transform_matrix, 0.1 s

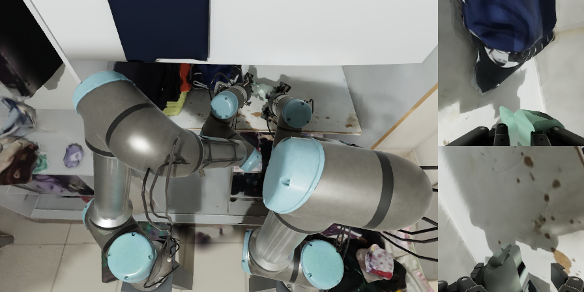R 582 -160 77, 74 9 -67, -63 45 -64, 86. L 637 -83 82, 77 -34 -54, 48 -26 84, 22. Camera -87 20 842, 51 1 -86, 3 -100 0
right matrix: -0.248 -0.626 0.740 0.582 -0.887 0.453 0.086 -0.160 -0.389 -0.635 -0.668 0.077; gripper: 0.086
left matrix: 0.428 0.475 0.769 0.637 0.903 -0.262 -0.341 -0.083 0.039 0.840 -0.541 0.082; gripper: 0.022

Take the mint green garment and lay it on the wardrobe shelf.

right matrix: -0.249 -0.626 0.739 0.566 -0.888 0.453 0.084 -0.162 -0.387 -0.635 -0.668 0.091; gripper: 0.088
left matrix: 0.422 0.477 0.771 0.637 0.906 -0.259 -0.336 -0.082 0.039 0.840 -0.541 0.083; gripper: 0.000
